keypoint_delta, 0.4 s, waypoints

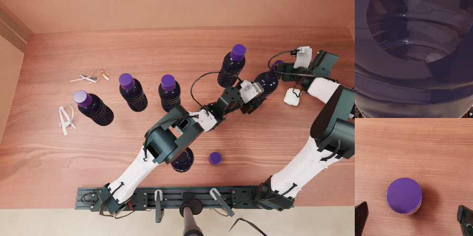R 450 729 463, -2 66 75, 100 1 2, 91. L 302 709 337, 88 17 45, 45 -1 -89, 75. Camera 787, -2 95 31, 100 2 0

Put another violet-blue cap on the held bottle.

R491508508488497498497496509 L500500500497500505502500494
